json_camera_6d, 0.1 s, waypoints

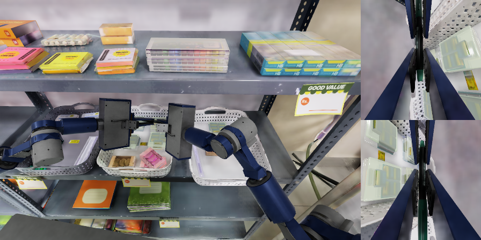R -69 10 619, -51 -15 85, 8 -99 -13, 9. L -114 5 631, 70 -5 71, -8 99 14, 9. Base. Head 10 42. Camera 552, 0 -75 -67
{"right": {"position": [-0.069, 0.010, 0.619], "rotation": [-0.856, 0.001, -0.517, 0.079, -0.988, -0.133], "gripper": 0.009}, "left": {"position": [-0.114, 0.005, 0.631], "rotation": [0.711, 0.159, -0.685, -0.082, 0.986, 0.144], "gripper": 0.009}, "base": [0.000, 0.000, 0.000], "head": [0.174, 0.730]}

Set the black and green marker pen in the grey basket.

{"right": {"position": [-0.068, 0.010, 0.620], "rotation": [-0.857, 0.002, -0.515, 0.078, -0.988, -0.134], "gripper": 0.066}, "left": {"position": [-0.114, 0.005, 0.631], "rotation": [0.715, 0.159, -0.681, -0.083, 0.986, 0.143], "gripper": 0.000}, "base": [0.000, 0.000, 0.001], "head": [0.174, 0.728]}
